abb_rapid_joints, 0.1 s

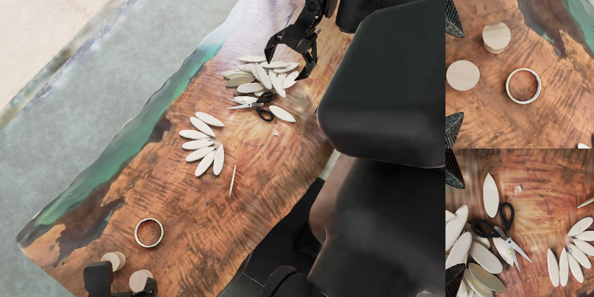R joints 31 -48 -9 -118 16 13 72, 256 -312 125, 4 42 -91, 100 -9 0, 95. L joints 31 51 17 -119 -6 46 -61, 299 420 129, 21 -25 -95, -77 -64 0, 95. Camera 156 193 985, 14 -23 -96, -85 -53 0
T_ROB_R: MoveAbsJ [30.5,-47.7,-8.8,-117.7,16.1,13.1,72.0], vmax, fine, tool0;
T_ROB_R: g_MoveTo 94.6;
T_ROB_L: MoveAbsJ [30.8,50.9,16.8,-118.5,-5.9,46.0,-61.1], vmax, fine, tool0;
T_ROB_L: g_MoveTo 94.6;

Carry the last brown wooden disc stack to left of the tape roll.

Stop;
